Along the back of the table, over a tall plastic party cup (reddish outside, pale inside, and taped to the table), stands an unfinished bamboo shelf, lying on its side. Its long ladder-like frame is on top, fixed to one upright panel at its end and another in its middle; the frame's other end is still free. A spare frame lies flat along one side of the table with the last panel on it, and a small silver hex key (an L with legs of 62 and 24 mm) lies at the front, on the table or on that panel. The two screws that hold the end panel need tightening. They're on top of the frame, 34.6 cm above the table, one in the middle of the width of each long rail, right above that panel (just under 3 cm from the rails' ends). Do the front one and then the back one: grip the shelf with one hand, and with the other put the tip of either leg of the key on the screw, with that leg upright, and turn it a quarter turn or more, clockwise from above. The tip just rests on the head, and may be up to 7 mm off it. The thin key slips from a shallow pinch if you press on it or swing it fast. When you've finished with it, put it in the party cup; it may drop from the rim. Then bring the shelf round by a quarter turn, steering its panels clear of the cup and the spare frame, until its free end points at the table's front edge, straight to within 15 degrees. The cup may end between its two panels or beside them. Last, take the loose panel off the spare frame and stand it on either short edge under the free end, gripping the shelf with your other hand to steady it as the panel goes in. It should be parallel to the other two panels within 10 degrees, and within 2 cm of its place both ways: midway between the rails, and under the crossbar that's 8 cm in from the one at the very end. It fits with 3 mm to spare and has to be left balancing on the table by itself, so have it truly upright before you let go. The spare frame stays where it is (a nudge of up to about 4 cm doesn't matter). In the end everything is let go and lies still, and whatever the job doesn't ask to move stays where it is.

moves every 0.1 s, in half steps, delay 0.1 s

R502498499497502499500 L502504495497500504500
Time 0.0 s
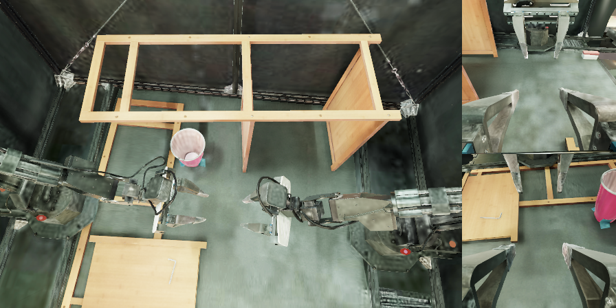C567 R510679284417556507488495401051 L489679287594531489510504599051

R501496497494506501500 L501508488494500507500
R502492495487510500471 L503514474486500513465
R504488494480514500471 L508516465480500518465
R503480488474520501483 L511520453474500525479
R504472485469524504500 L511522444472500531500
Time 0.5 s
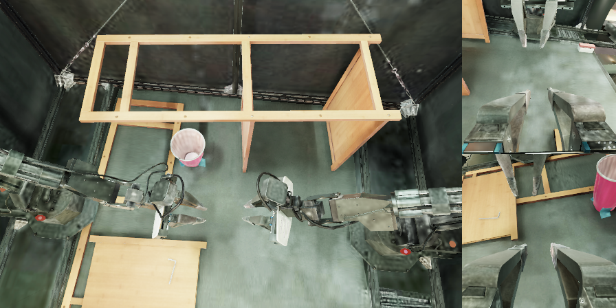C567 R511681284420559509479485403024 L488684282590541486509515599019

R500466482469524504500 L508524441474498534500
R499462483469524506500 L505524440477496535500
R500462482469524504500 L500524445479492534500
R500462482467524505500 L499524445481490535500
R501462484467524505500 L495524447482486537500
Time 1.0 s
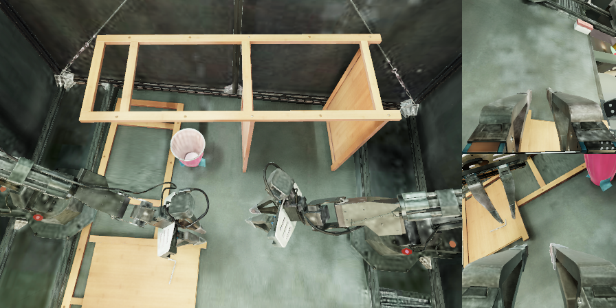C567 R514679282422562510459462417023 L487692270576562479497535594018

R501462484467526505500 L492522446484484536500
R500462482468524506500 L487522449488482536500
R500462482467524505500 L487518453492480535500
R500462482469524504500 L484516457494478534500
R500464482469524504500 L484514457497476532500
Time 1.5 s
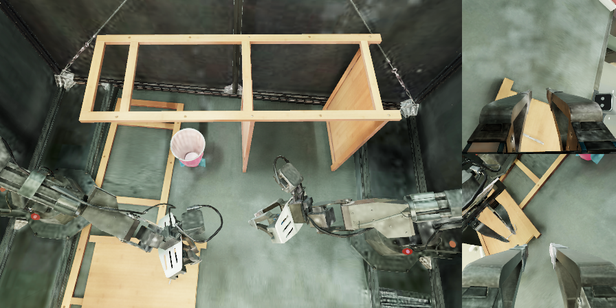C567 R516675279425565510442443442023 L483700259557580482471540587018

R500464482467524505500 L481514460499472531500
R501464484467524505500 L480512463503470530500
R501464484467524505500 L477508466506470526500
R500464482469524504500 L478504468507468525500
R502464481469524504500 L478500473510466522500
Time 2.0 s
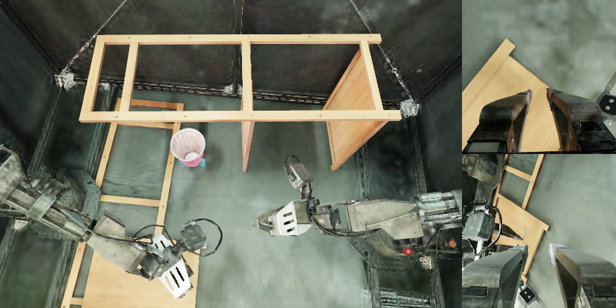C567 R517673277427568508433432469023 L477706252539592492445530578018

R502464481469524504500 L478500473513464518500
R502464481469524504500 L477496475516464515500
R500464482467524505500 L476492478519464511500
R500464482467524505500 L477488480519464508500
R501464484469524504500 L477486480520462506500
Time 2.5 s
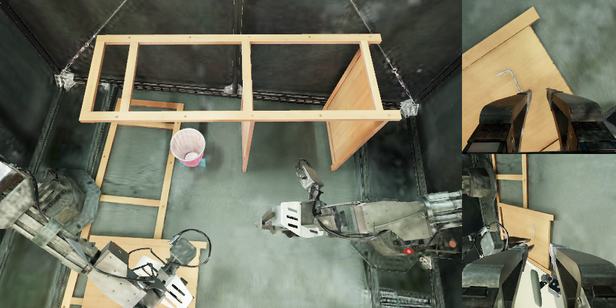C567 R519669275429570506430429504023 L470709247523597511420512559018

R500470487480512505500 L490486487514476502500
R500470487483510506500 L490484487513480500500
R498472487482512504500 L491482491514476498500
R499472489482514504500 L490482489514476498500
R498474490488508503500 L495482489510488498500
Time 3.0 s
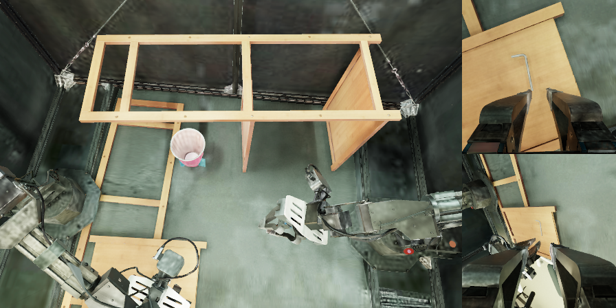C567 R520667273430572503432432529023 L465708244514595528409502541018

R497476488489506505500 L497482493507488497500
R498476490486506504500 L497480495508484494500
R498474487486508504500 L494482492511482495500
R498476490491506504500 L496482491507488497500
R497478493494504505500 L499484494505492496500
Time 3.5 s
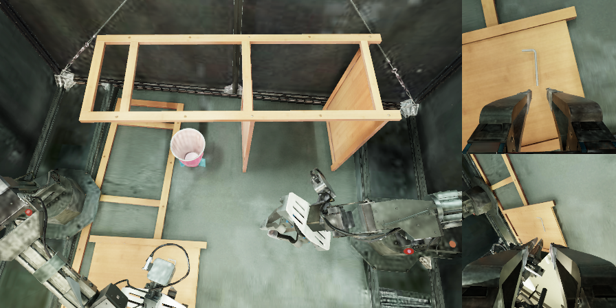C567 R521666271431572501435437543023 L462708242511592538404500528018

R497478493494502505500 L500482496505490496500
R497478493495500504500 L501484497505494496500
R496480495 L503484496
R494480496 L506484495
R495480498 L507486497
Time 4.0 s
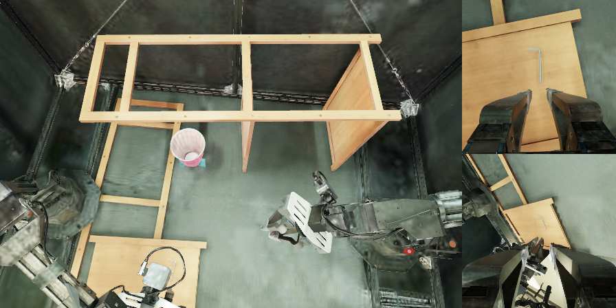C567 R522665271431572500436439547023 L461707242510591541403499525018

R493480499 L508486498
R495482498 L506486499
R494482496 L505486497
R494482496 L505486497
R493482499 L505486497
R493482499 L505486497
R493482499 L505486497
R494482496 L505486497
R494482496 L502490499
R495486498 L502492499
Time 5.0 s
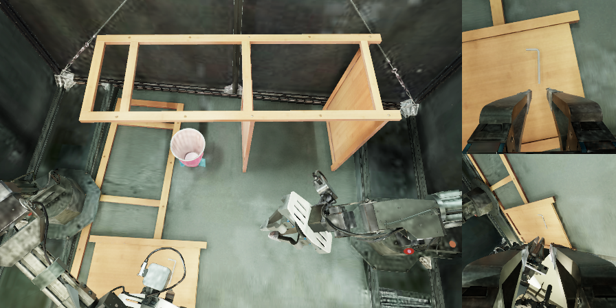C567 R521664271430572500437439547023 L462706241510590541403500524018

R497486499 L502492499
R497486499 L502492499
R497488499 L502492499
R497488499 L502492499
R497488499 L502492499
R497488499 L502492499
R497488499 L502492499
R497488499 L502492499
R497492499 L502494499
R497496499 L502494499
L502494499
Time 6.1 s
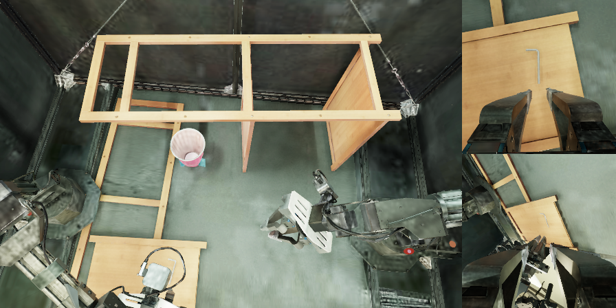C567 R521663271430571500437438547023 L462706241511590541403500524018

L502494499
L502496499
L502496499
L502496499
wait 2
L502506504
L502516508
L501530517
L500538524
L499540527
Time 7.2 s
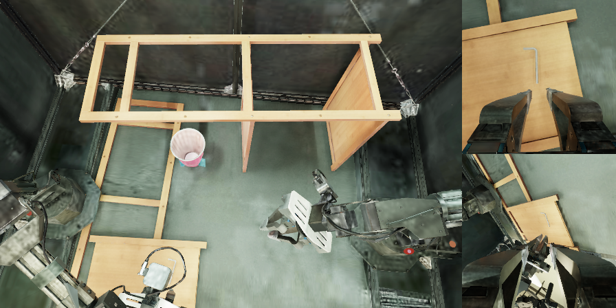C567 R521662271429571500438437547023 L462707241512591540403502525018

L499538525
L498538523
L497534521
L496534520504498505500
L497534521504498505500
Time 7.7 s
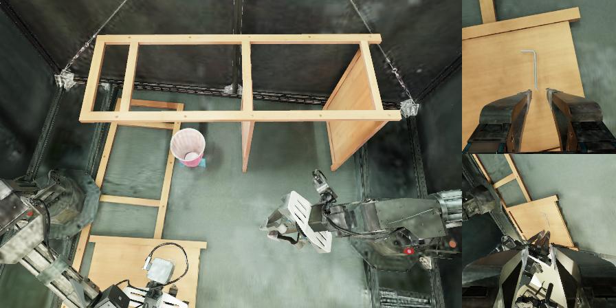C567 R521663271429571500437437547023 L463712243513591539403503525018

L496534520504498505500
L493530519504498505500
L495528518504498505500
L494526516504498505500
L494524516504498505500
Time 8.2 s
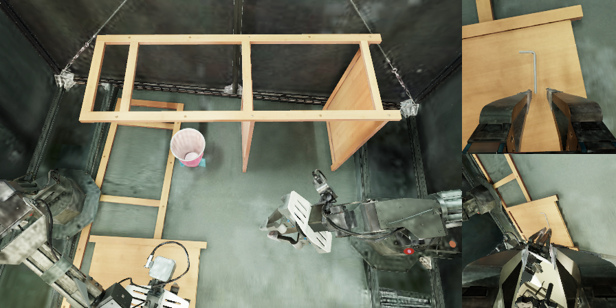C567 R521663271429571500437437547023 L464714244513591539403503525018

L494520516504498505500
L494518516504498505500
L493518514504498505500
L493518514504498505500
L493518514504498505500
L493518514504498505500
L493518514504498505500
L496514511
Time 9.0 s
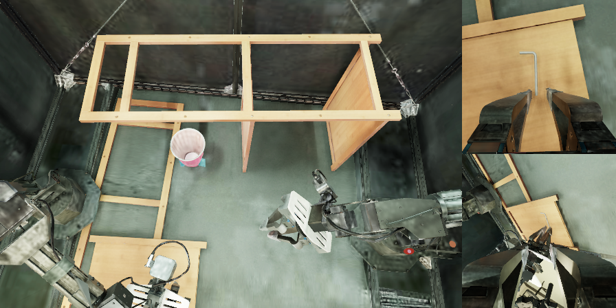C567 R521663271429571500437437547023 L464715245513591539403503525018

L496508506
L499506503
L499504503
L497504504
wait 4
L500500500500500500483
L500500500500500500483
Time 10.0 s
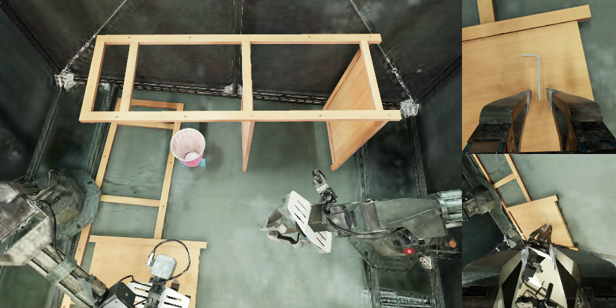C567 R521663271429571500437437547023 L463717246511591541403501524012

L500500500500500500495
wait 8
L500492500
L500486500
L508466503498500496499
L518446500494500492499
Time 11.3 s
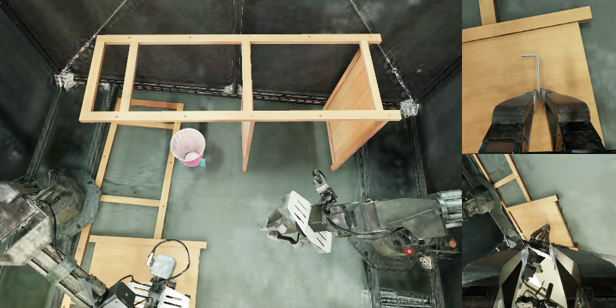C567 R521663271429571500437437547023 L463717247511590541403500524003

L535426503489500485499
L548420504484500481499
L548428504484500481499
R502500499 L553430504483502479499
R504502498 L560430505482502475499
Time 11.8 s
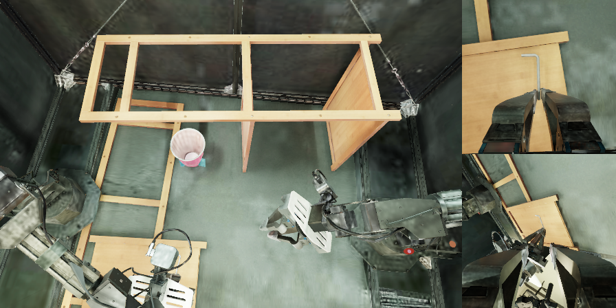C567 R521663271429571500437437547023 L469705249518592536403510522003

R504502500 L567424506480502472499
R506504499 L570422507477502471499
R511506499 L570422507477502471499
R513510498 L568422508480502472499
R513514500 L568422508480502472499
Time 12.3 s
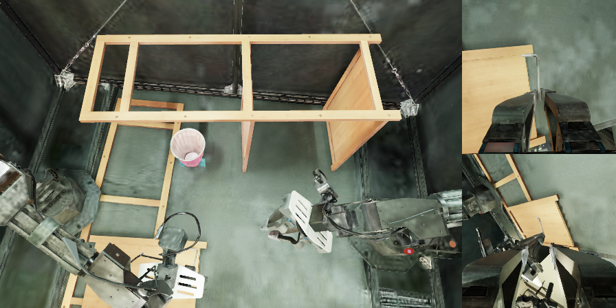C567 R521662271429570500438437546023 L481693252533591523406530518003

R513514500 L568420508479502470499
R513514500 L570418507479502470499
R511510499 L570418507479502470499
R508510498 L569418510479502470499
R508508498 L568414508478502468499
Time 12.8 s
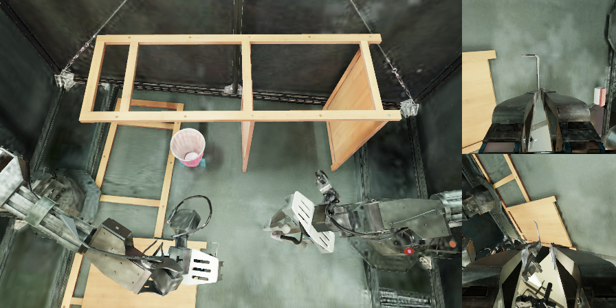C567 R522663271429570500438437546023 L495681255549586511413548512003

R506508499 L566416509481502469499
R506508499 L562422506482502471499
R506508499 L553430504484502475499
R506508499 L540442501488502479499
R506508499 L536452501489504481499
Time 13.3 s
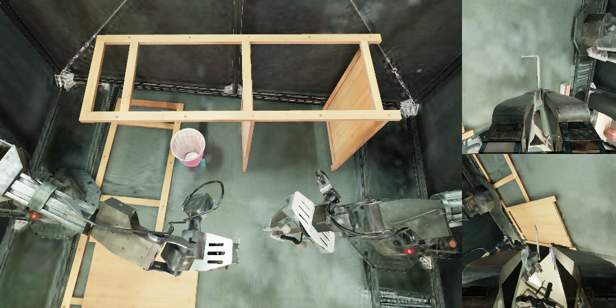C567 R522663271429570500438437546023 L506670258563578502422563504003

R506508499 L535456499489504481499
R506508499 L534460502491502482499
R506508499 L522466501494502487499
R506508499 L515478495498504490499
R506508499 L513486494498504492499
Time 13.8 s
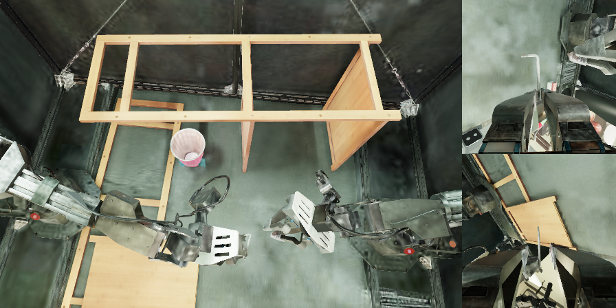C567 R522663271429570500438437546023 L511667259568573498427569500003

R506508499 L511494495498504492499
R506508499 L510500498499502494499
R506508499 L506504499
R506510499 L504506498
R506508499 L503506496
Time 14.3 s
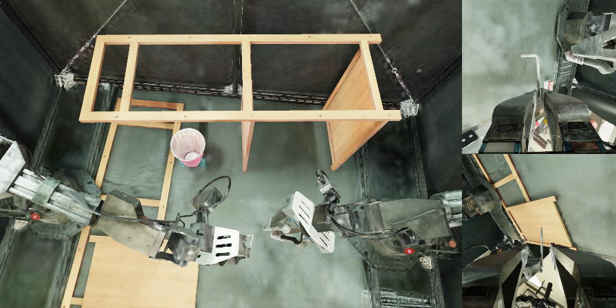C567 R522663271429570500438437546023 L512667259571571496429571500003

R506508499 L503500496
R506508499 L504498498
R506510499 L505498497
R506508499 L505496497
R506508499 L505498496
R506508499 L503498496
R506508499 L505498496
R506508499 L505496497
R506508499 L505496496
R506508499 L505496497
R504508500 L505498497
R504506498 L505496496
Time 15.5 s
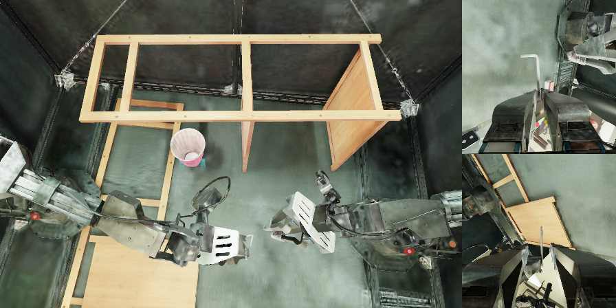C567 R523664271429570500438437546023 L512668259571571496429571500002

R502504499 L504496498
L503496496
L504496498
L504496498
L504496498
L503496496
L504496498
L503496496
L502496499
L502494499
R496504500 L502494499
R493508499 L502494499
R481522498502496499500 L502494499
